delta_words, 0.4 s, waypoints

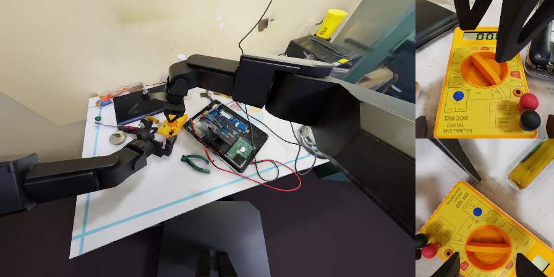R -149 403 336, -37 92 -9, -22 0 97, 41. L -174 447 283, 37 43 82, 91 0 -41, 91. Base. Camera 470, -1 86 50, 100 1 0

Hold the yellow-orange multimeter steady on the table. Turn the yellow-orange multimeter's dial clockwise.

R left 7 down 16 near 3 tipaway 0 close 21 L right 1 up 1 cw 1 tipright 1 close 28 B500500500
